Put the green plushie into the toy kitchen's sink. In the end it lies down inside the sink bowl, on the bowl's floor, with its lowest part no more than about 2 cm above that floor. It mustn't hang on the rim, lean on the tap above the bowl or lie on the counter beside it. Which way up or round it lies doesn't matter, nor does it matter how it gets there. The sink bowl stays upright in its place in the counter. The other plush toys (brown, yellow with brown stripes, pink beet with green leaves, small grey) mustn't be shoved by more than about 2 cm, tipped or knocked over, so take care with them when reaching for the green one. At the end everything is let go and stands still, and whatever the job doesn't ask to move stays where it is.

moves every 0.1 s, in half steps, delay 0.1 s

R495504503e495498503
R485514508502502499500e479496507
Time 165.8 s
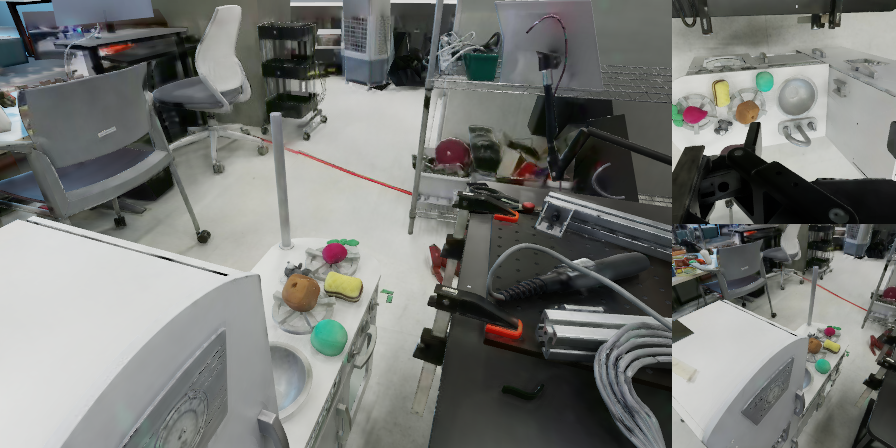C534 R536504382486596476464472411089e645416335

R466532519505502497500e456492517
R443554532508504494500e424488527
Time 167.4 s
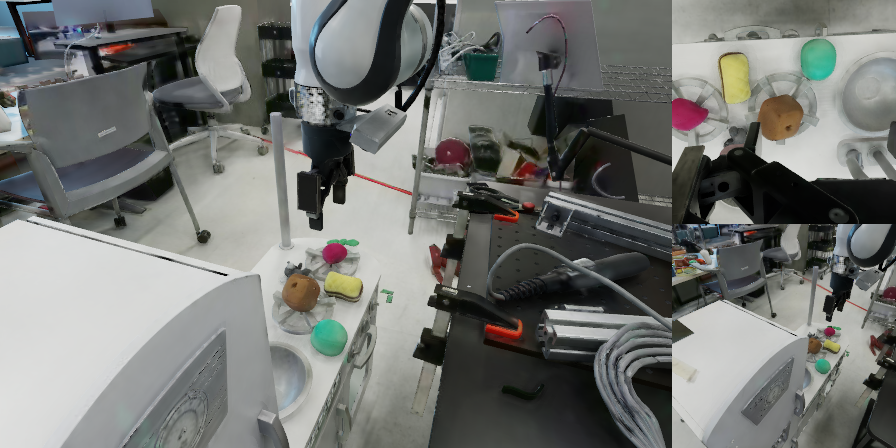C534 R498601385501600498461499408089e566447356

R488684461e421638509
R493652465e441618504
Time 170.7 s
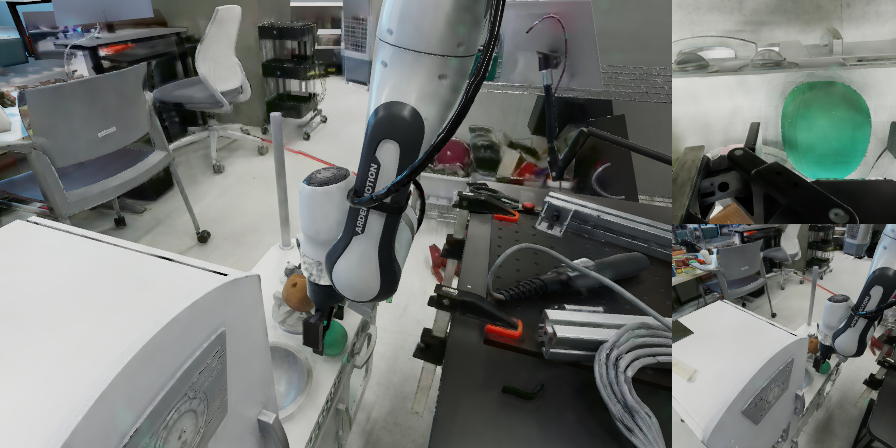C534 R498654378500600501460501408089e549491358

R498508501499502502460
R498504499498502501460
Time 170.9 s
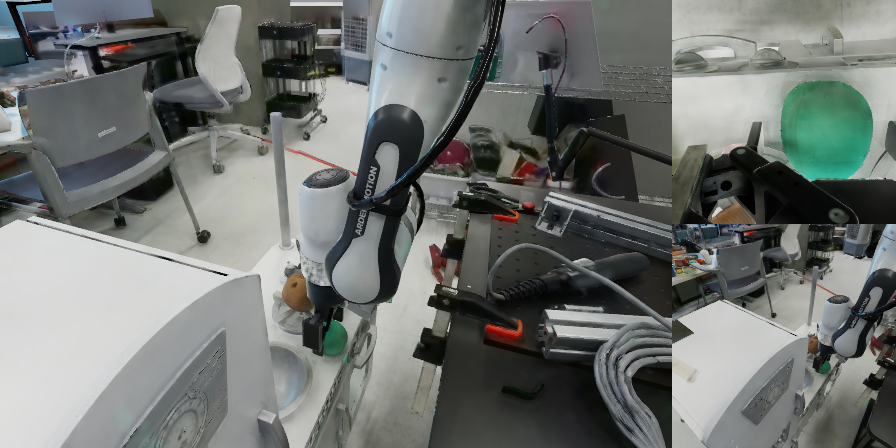C534 R498654378500600501460501408076e549492358

R498502499498500499460
R498502499498500499460
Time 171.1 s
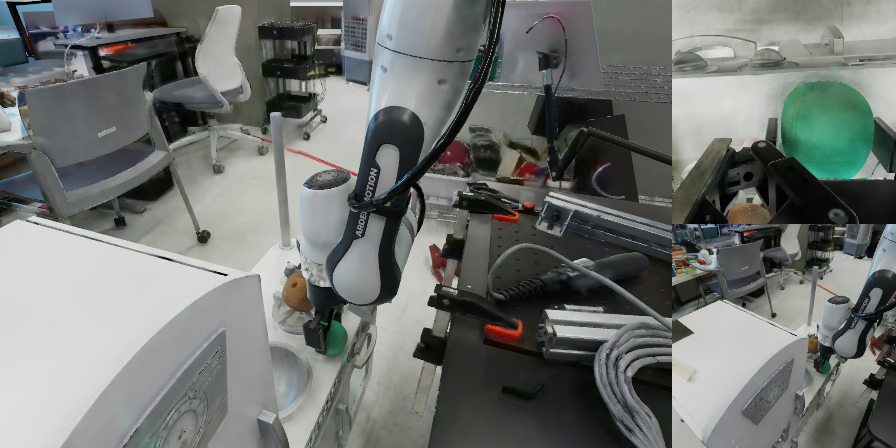C534 R498655378500600501460501408056e549492358

R498502499498500499460
R500502500498500499460
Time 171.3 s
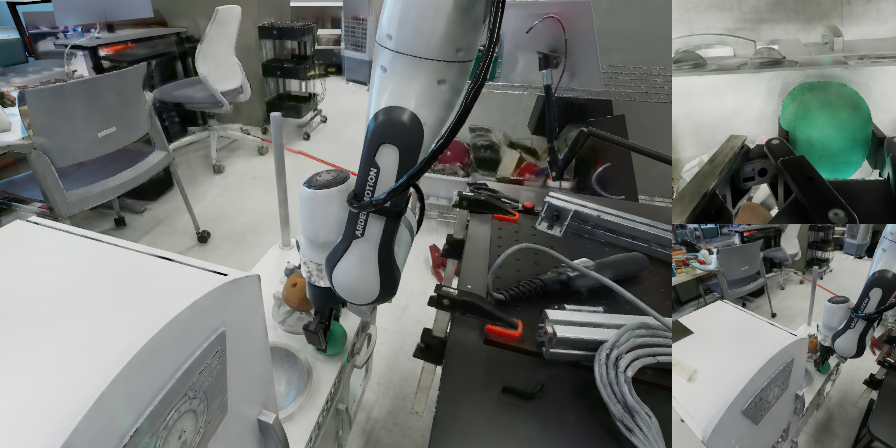C534 R497655378500600501460501408051e549492358

R502502499498500499460
R502500499498500499460
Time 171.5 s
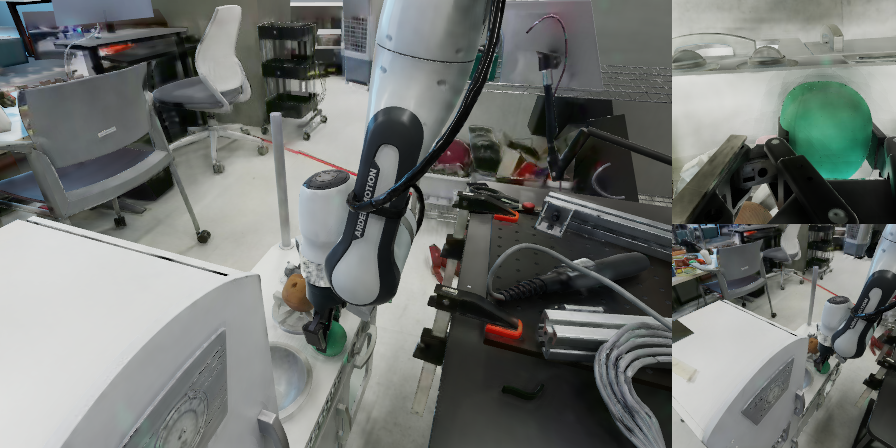C534 R497655378500600501460501408051e549492358

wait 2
R499474498
R495450496
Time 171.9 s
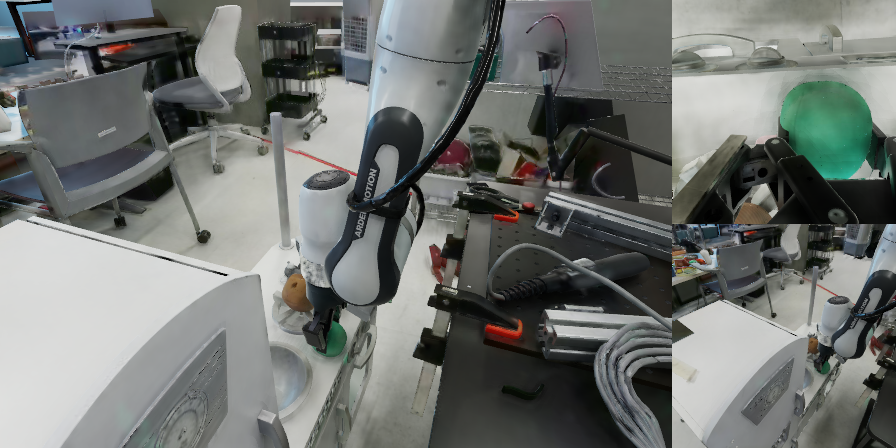C534 R497655378499600501460500409051e549492358

R476416481495500503490
R464388465493500504490
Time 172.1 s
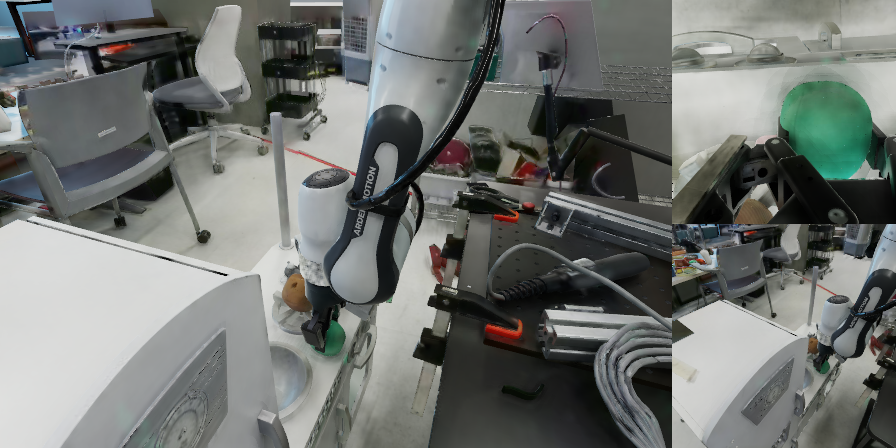C534 R496653378499600501460500409051e550491358

R455392446490500506490
R453408437488500505490
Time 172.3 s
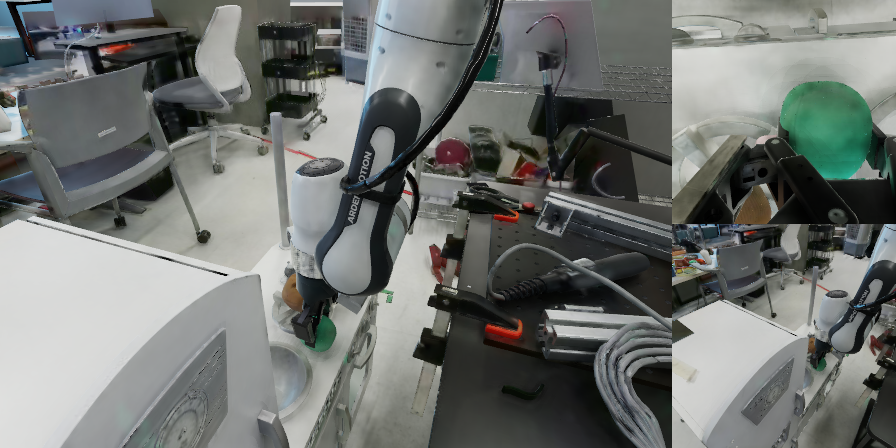C534 R491648375495600499460498409051e550488358

R460432437486502504490
R461470437486502504490
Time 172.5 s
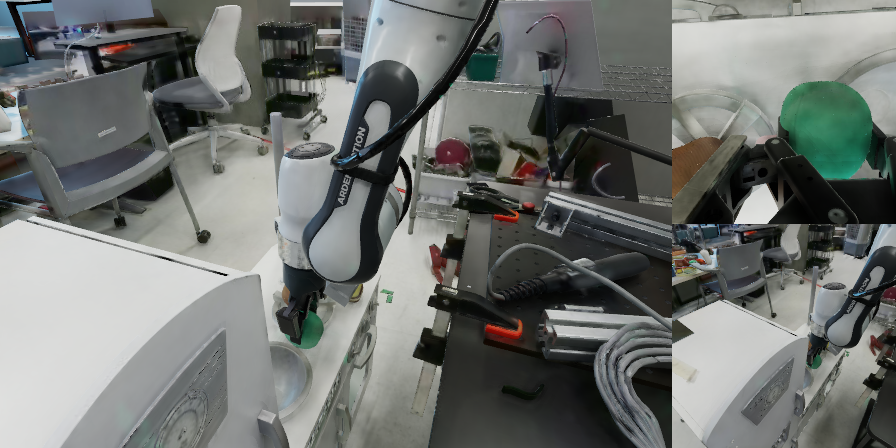C534 R485641371493600497460494409051e550483357

R460498441486502504490
R455516446488502505490
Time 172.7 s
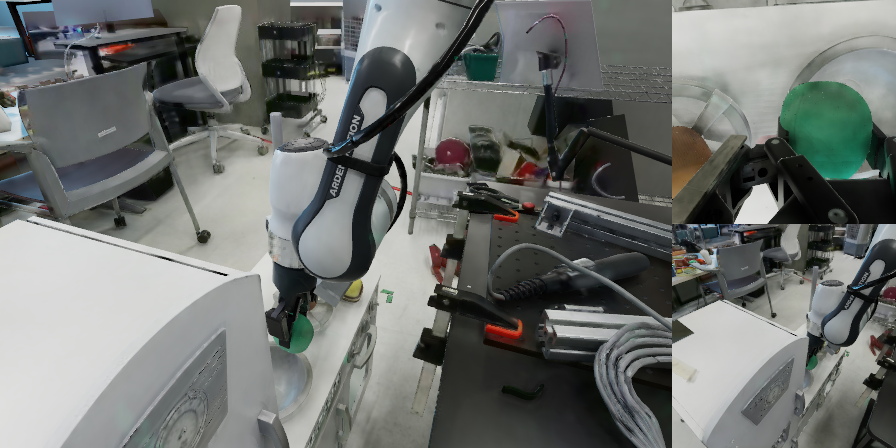C534 R481639366490599493460490409051e550482357

R453544454490502506490
R455568460491500504490
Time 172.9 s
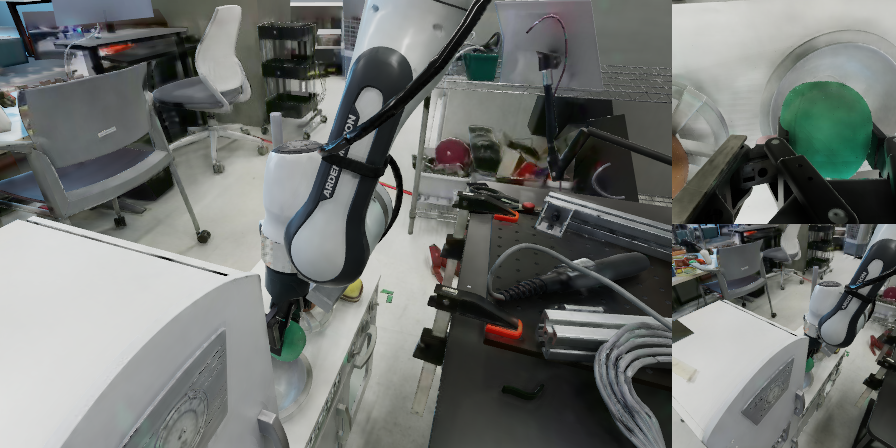C534 R477640361488599490460486409051e550485357

R460582466493500504490
R467588476
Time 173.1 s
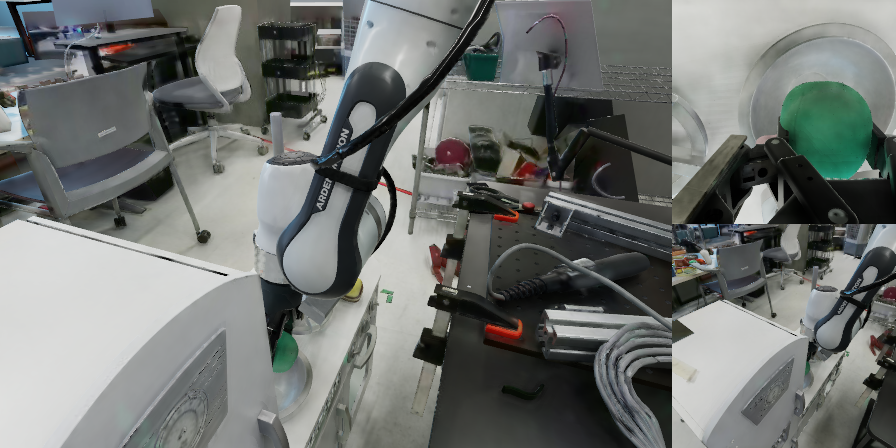C534 R474645358487598488460484410051e549491357

R473582484
R478570490
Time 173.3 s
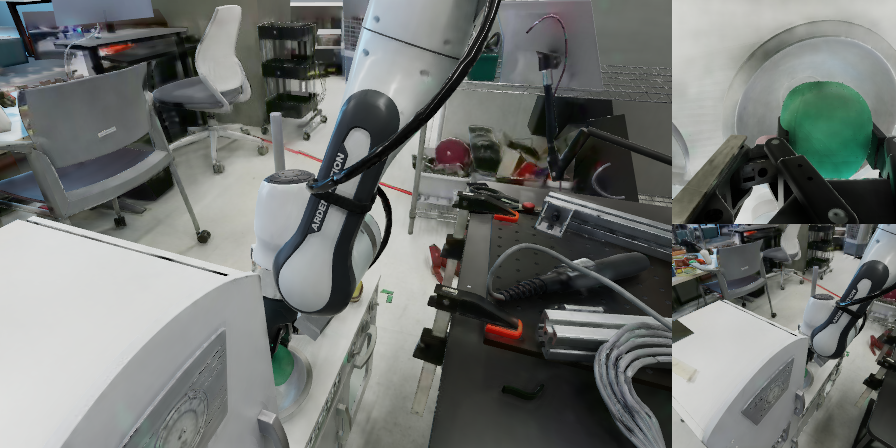C534 R473649357486598487459483410051e549495357

R482556491
R484542491
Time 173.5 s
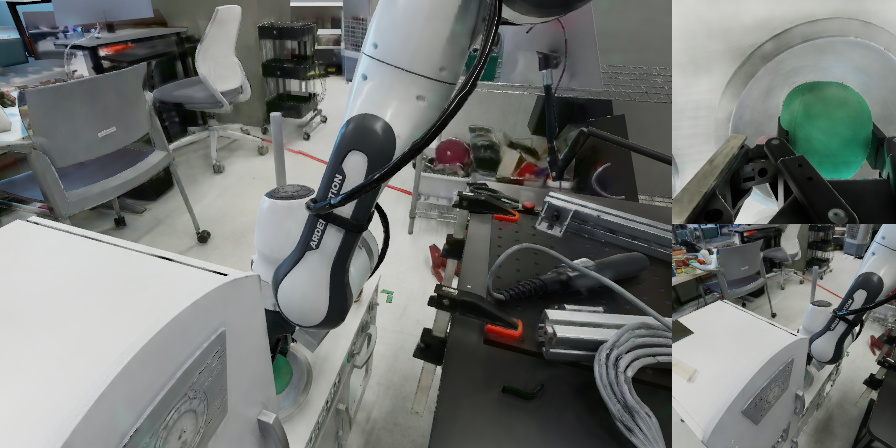C534 R472656357485598487459482411051e549502356

R486534490
R490528491
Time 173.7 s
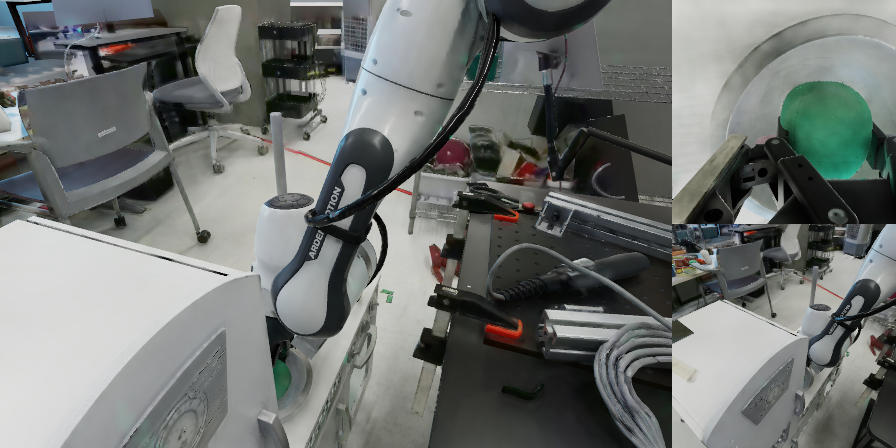C534 R472658357485598487458482411051e549505356

R492524492
R494524490
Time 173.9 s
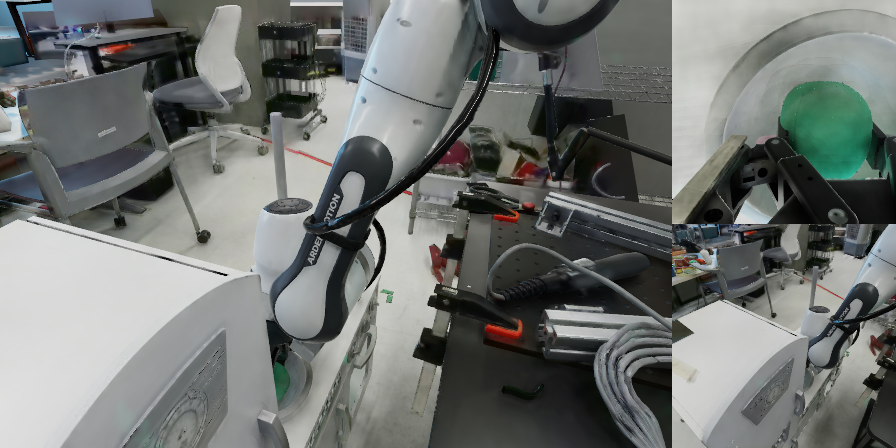C534 R471660357485598487458482411051e550507356

R496524491
R496524491
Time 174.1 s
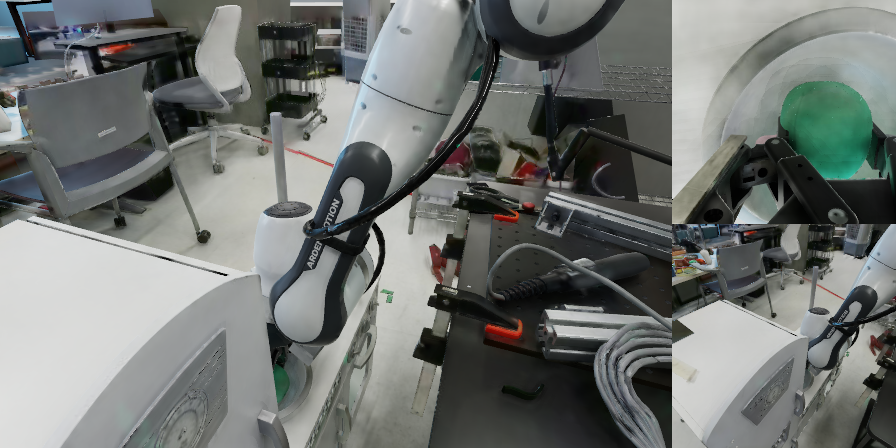C534 R471661356485598487458481411051e550509356

R498518491501494496490
R498512491501494496490
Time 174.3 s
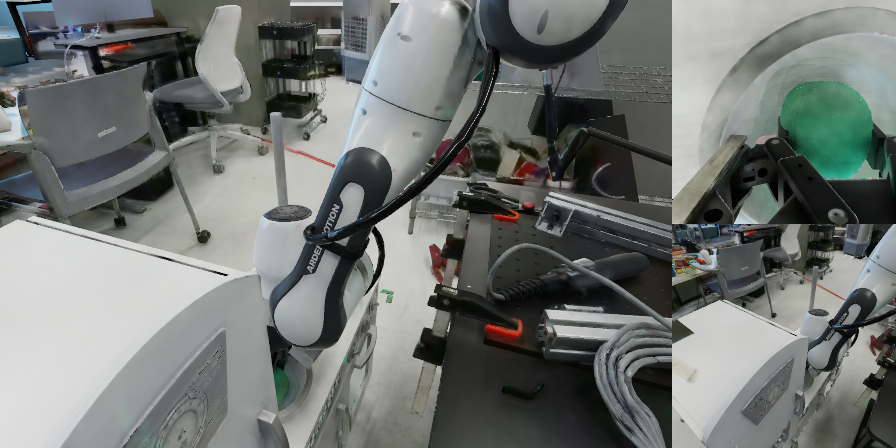C534 R471663356485598487458481411051e550511356

R498508491501494498490
R498504491
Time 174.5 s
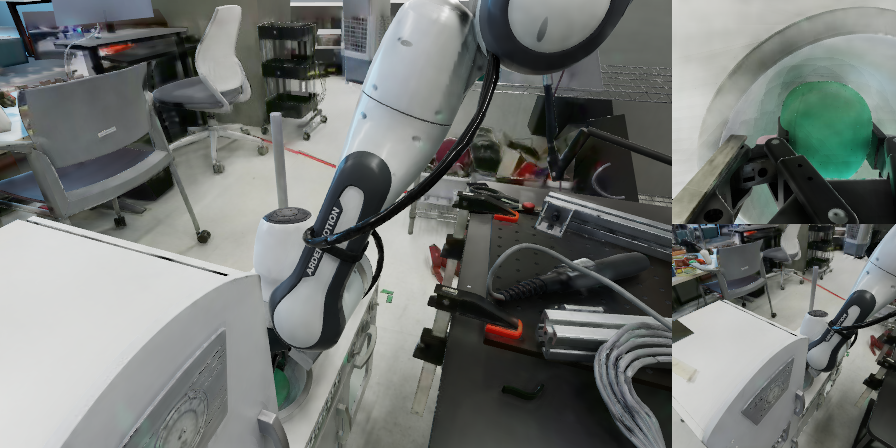C534 R471663356485598486458481411051e550511355

R500504492502494499490
R500502492
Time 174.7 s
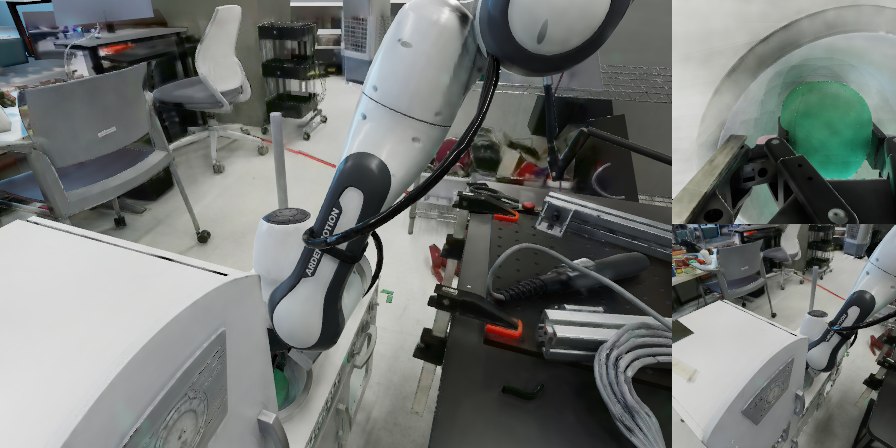C534 R470663356485598486459481411051e550512355

R501502496
hold
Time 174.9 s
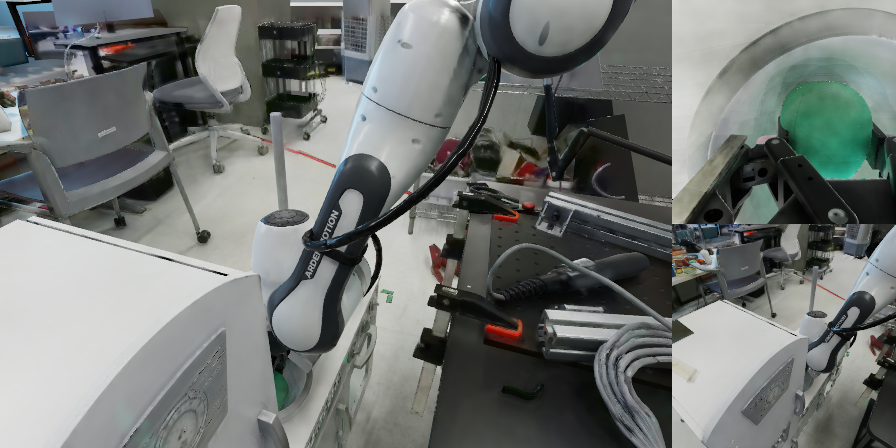C534 R470663355486598486460482410051e550512354

R502500507
R502500507
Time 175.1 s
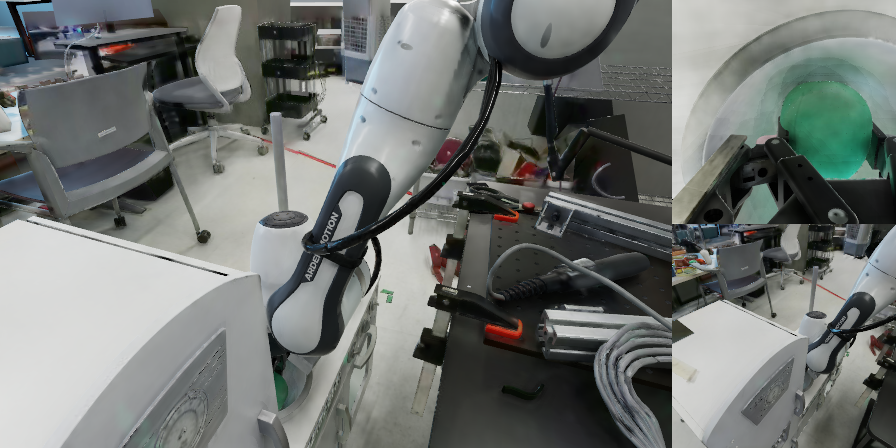C534 R470664355486598487460482410051e550512354

R501500504
hold
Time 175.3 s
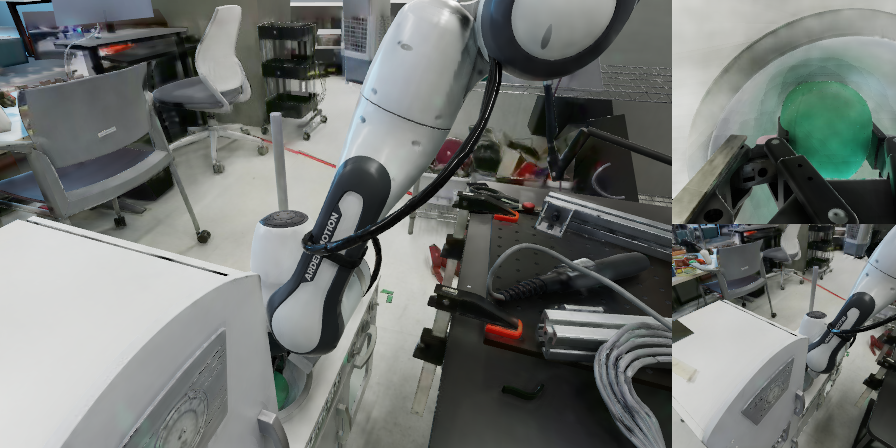C534 R470664355486598487460482410051e550512354

hold
hold
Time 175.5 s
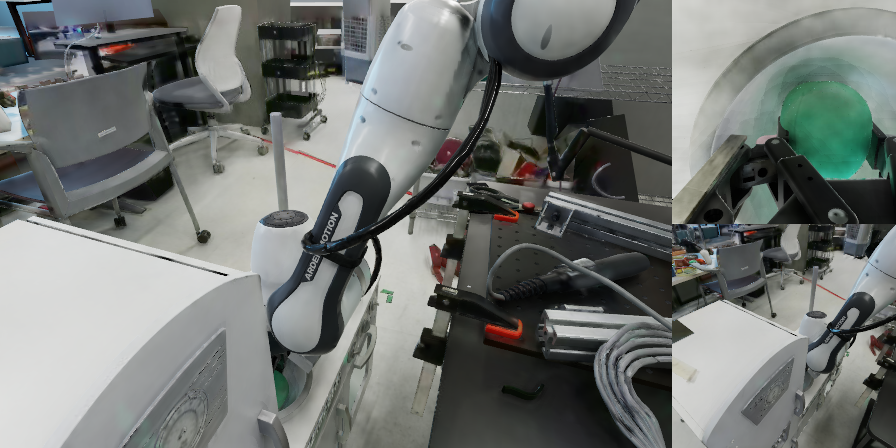C534 R470664355486598487460483410051e550512354

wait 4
R500498500498500499520
R500498500498500499520
